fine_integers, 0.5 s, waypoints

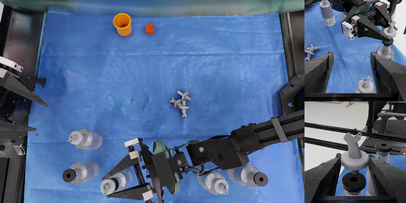R -210 115 185, -35 94 2, 94 35 0, 30. L -75 236 298, -32 -89 -33, -93 36 -6, 42. Camera -142 5 680, 24 4 -97, 1 -100 -4
-20987,11463,18494,-9359,-13387,-9465,3050,-7487,23563,29790,11005,-16802,8490,4233

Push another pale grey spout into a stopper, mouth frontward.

-21002,11253,18025,-9407,-13437,-9439,0,-7486,23562,29790,10993,-16814,8473,4299
